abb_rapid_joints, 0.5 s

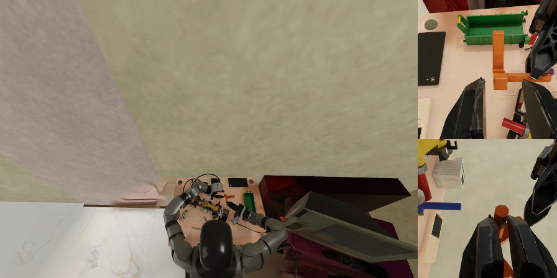R joints -59 -64 98 8 -30 -13 -57, 289 -81 131, 50 86 -1, -3 3 100, 9. L joints -86 44 -73 18 -57 19 -46, 326 -48 173, 1 -83 -56, -100 1 -3, 27. Camera -55 50 1145, 64 0 -77, 2 -100 2
T_ROB_R: MoveAbsJ [-58.5,-63.7,98.0,8.4,-30.2,-12.8,-56.6], vmax, fine, tool0;
T_ROB_R: g_MoveTo 9.1;
T_ROB_L: MoveAbsJ [-85.5,43.6,-73.2,17.7,-56.6,19.0,-45.6], vmax, fine, tool0;
T_ROB_L: g_MoveTo 27.3;

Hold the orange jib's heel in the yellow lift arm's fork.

T_ROB_R: g_MoveTo 0.0;
T_ROB_L: MoveAbsJ [-84.7,39.9,-74.3,20.0,-55.3,18.6,-43.5], vmax, fine, tool0;
T_ROB_L: g_MoveTo 27.0;
